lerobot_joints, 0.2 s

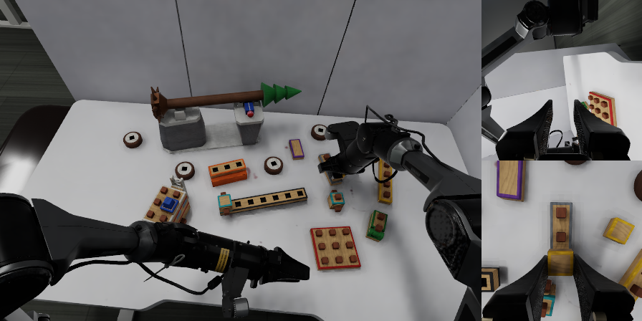R joints 12 124 -87 1 44 -9, 461 -214 44, 24 8 -97, 32 -95 0, 30. L joints -48 104 -40 56 -54 71, 163 -94 149, -4 -96 -28, 10 27 -96, 28. Camera 13 -10 697, 57 6 -82, 11 -99 0
{"right_j1.pos": 12.1, "right_j2.pos": 124.5, "right_j3.pos": -87.5, "right_j4.pos": 1.0, "right_j5.pos": 44.3, "right_j6.pos": -8.9, "right_grip.pos": 31, "left_j1.pos": -48.1, "left_j2.pos": 104.4, "left_j3.pos": -40.3, "left_j4.pos": 55.5, "left_j5.pos": -53.8, "left_j6.pos": 71.4, "left_grip.pos": 28}

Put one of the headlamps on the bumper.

{"right_j1.pos": 12.1, "right_j2.pos": 124.7, "right_j3.pos": -87.3, "right_j4.pos": 1.0, "right_j5.pos": 44.1, "right_j6.pos": -9.1, "right_grip.pos": 0, "left_j1.pos": -48.1, "left_j2.pos": 104.4, "left_j3.pos": -40.3, "left_j4.pos": 55.5, "left_j5.pos": -53.8, "left_j6.pos": 71.4, "left_grip.pos": 28}
